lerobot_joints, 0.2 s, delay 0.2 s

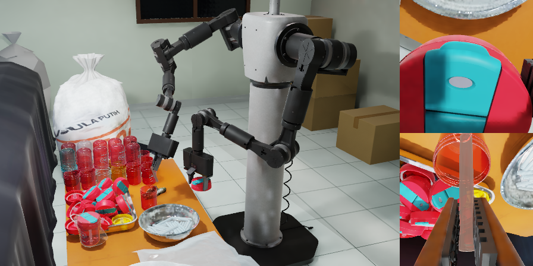R joints -26 93 -9 -65 42 54 -120, 541 -15 196, 45 22 -87, -43 90 2, 9. L joints -98 -97 144 -96 -2 107 -79, 397 145 165, 0 0 -100, 41 -91 0, 79. Camera 954 1676 987, -33 -88 -34, -94 35 0
{"right_j1.pos": -26.3, "right_j2.pos": 92.7, "right_j3.pos": -9.0, "right_j4.pos": -64.9, "right_j5.pos": 42.1, "right_j6.pos": 54.1, "right_j7.pos": -120.0, "right_grip.pos": 11, "left_j1.pos": -97.7, "left_j2.pos": -97.4, "left_j3.pos": 143.8, "left_j4.pos": -96.1, "left_j5.pos": -2.3, "left_j6.pos": 106.5, "left_j7.pos": -78.9, "left_grip.pos": 99}

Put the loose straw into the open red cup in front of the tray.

{"right_j1.pos": -26.3, "right_j2.pos": 93.5, "right_j3.pos": -8.6, "right_j4.pos": -62.0, "right_j5.pos": 43.7, "right_j6.pos": 52.7, "right_j7.pos": -123.5, "right_grip.pos": 5, "left_j1.pos": -97.7, "left_j2.pos": -97.4, "left_j3.pos": 143.8, "left_j4.pos": -96.1, "left_j5.pos": -2.3, "left_j6.pos": 106.5, "left_j7.pos": -78.9, "left_grip.pos": 80}
